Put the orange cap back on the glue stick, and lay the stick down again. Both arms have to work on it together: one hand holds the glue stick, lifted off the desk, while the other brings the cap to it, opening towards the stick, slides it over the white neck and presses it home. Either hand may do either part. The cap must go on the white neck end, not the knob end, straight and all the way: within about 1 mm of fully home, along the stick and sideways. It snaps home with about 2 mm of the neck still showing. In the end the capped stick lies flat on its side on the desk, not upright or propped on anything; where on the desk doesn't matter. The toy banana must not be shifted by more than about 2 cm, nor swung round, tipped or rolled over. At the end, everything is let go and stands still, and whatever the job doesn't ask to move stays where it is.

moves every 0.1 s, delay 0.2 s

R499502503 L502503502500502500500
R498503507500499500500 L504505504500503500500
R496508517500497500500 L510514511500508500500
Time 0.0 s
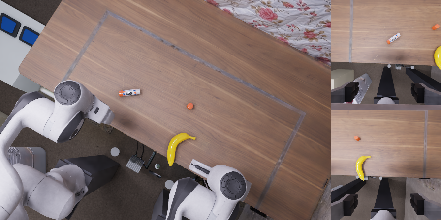C583 R544774226501600500589499454078e489687124 L432774285497600498588502453079e379687185

R494513526500495500500 L514522517500512500500
R491520537499493501500 L519533522499516500495
R489525545498492502500 L521540526498518501495
R490525544498493503500 L519538525498517501500
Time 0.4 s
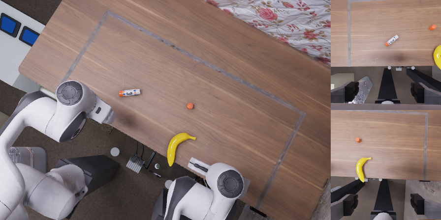C583 R543774229503600501590498457078e490686126 L435776287498600501585502447076e380686188

R491527546498493503494 L519537526498517502500
R491527547498493503494 L518535527498517502500
R490528549498493503500 L519535528498517501500
R491522538498495503500 L513527522499513501500
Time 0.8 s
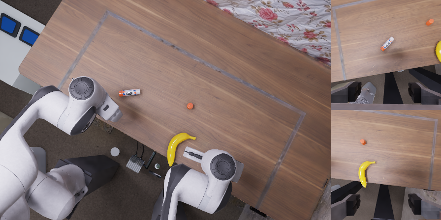C583 R541780240503600501593497464070e496683137 L441786292499600501575501434071e386682200

R491523539498494503500 L513529521499513501496
R491524540499494503500 L514531521499515501500
R490526545499493503500 L516535523499517501500
R492522536499494503500 L512529519499513501500
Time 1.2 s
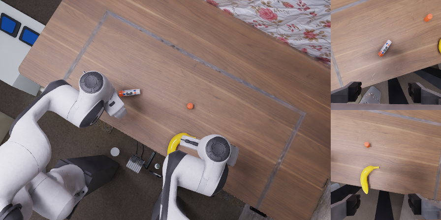C583 R538786250503600500595497469071e501681150 L446794298499600500565501424067e393681212

R492525537499493503496 L512532519499513501500
R492527539499493503500 L513534519499514501500
R491530543499492502500 L514538520499516501500
R492525535499493502500 L511531517499513501500
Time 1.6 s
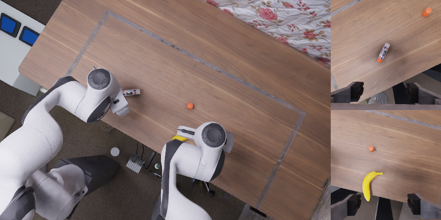C583 R536792261502600501597498475063e505681163 L450803303499600501552501415064e400681223

R492527536499493502500 L511534517499513501496
R493529538499492502500 L511536517499514500500
R493532542499491501500 L512540517499516500500
R494527534499493501500 L510533513499512500505
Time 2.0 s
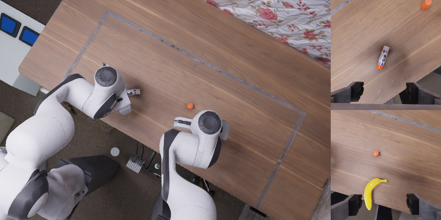C583 R534797270501600501598499480066e509683172 L453810306499600501542501409060e406683231

R495530534499492500496 L509534512499511500500
R495532535499491500500 L509534510499512499500
R494535539499490500500 L510536510499513499500
R495529531499492500500 L508530508499510499500
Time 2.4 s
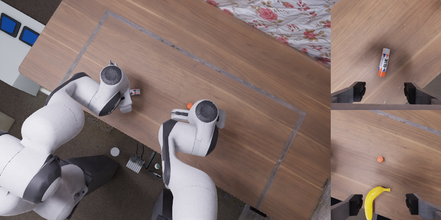C583 R531804279500600501599500486061e512686183 L455819309498600501529501404058e411687240

R495533532499492500500 L507528506498509499500
R496537532499492499500 L505526506498508499500
R495540534499491499500 L504526505499508499500
R495542532499491499500 L502522505499507499496
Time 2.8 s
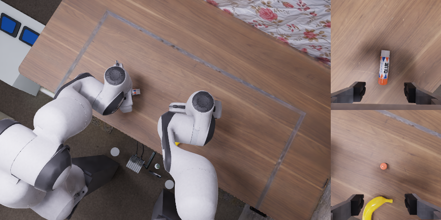C583 R529811287500600501600500493060e514691193 L457827311498600501519501402058e416690246

R496541528499492500500 L501519504499505499500
R498537523499493500500 L501515504499504499500
R499530518500494500500 L501511504499503499507
R500525514500494499496 L501508503499502499505
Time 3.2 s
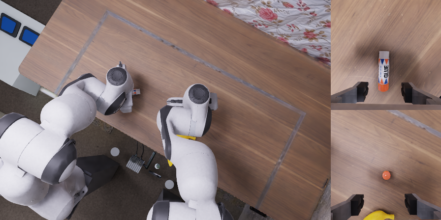C583 R528822295499600500600501500060e516698203 L457832311498600500512501401051e418693250

R500521511500495499500 L501507503
R500519509500495499500 L500506503
R500517508500495499500 L500506503
R500517507500495499500 L500506503
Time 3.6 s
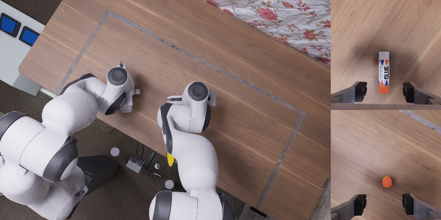C583 R528827297499600500600501502054e518702207 L457832311498600500511501401054e419693250

R500514506500496499500 L500506502
R500515505500496499500 L500505502
R500515505500496499500 L501503501
R500514505500497499500
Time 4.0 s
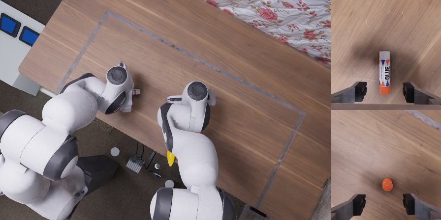C583 R527830298499600500600501505055e518704209 L457834312499600500511500401054e419694252

R500512505500497499500
R500510505 L500498499
R501508504 L500498499
R501507504 L499498499
